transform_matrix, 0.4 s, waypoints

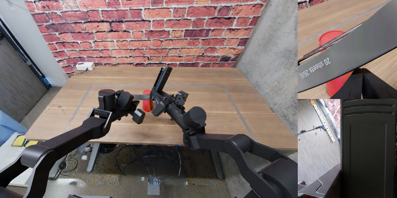R 403 -4 274, 67 67 32, 72 -49 -49, 31. L 423 85 180, 75 -56 -36, -63 -77 -9, 0. Camera 17 12 637, 69 3 -73, 3 -100 -1
right matrix: 0.166 0.722 0.671 0.403 -0.561 -0.491 0.667 -0.004 0.811 -0.487 0.324 0.274; gripper: 0.031
left matrix: 0.225 -0.627 0.746 0.423 -0.292 -0.774 -0.562 0.085 0.930 -0.091 -0.357 0.180; gripper: 0.000

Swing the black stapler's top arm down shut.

right matrix: 0.166 0.722 0.671 0.403 -0.561 -0.491 0.667 -0.003 0.811 -0.487 0.324 0.273; gripper: 0.000
left matrix: 0.225 -0.631 0.742 0.441 -0.289 -0.771 -0.568 0.084 0.931 -0.087 -0.356 0.201
